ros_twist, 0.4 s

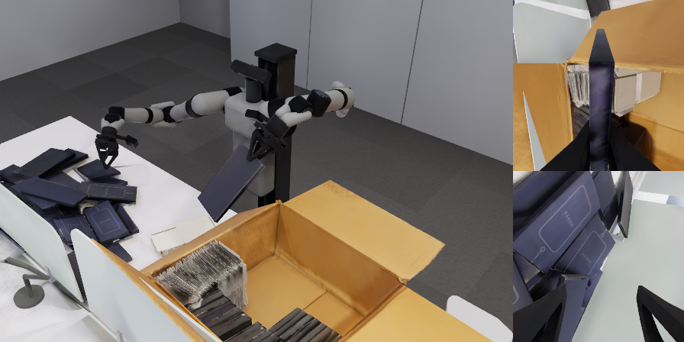R 559 -243 193, 63 56 -53, 34 41 85, 58. L 461 407 457, 63 -26 -73, -75 5 -66, 13. Base. Camera 1356 1270 1263, -60 -57 -56, -69 73 0

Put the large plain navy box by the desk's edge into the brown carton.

right_twist: {linear: {x: -0.030, y: -0.117, z: -0.083}, angular: {x: -0.11, y: 0.04, z: 0.16}}
right_gripper: {position: 0.060}
left_twist: {linear: {x: -0.092, y: 0.101, z: 0.031}, angular: {x: 0.15, y: 0.27, z: 0.08}}
left_gripper: {position: 0.008}
cmd_vel: {linear: {x: 0.000, y: 0.000}, angular: {z: 0.000}}
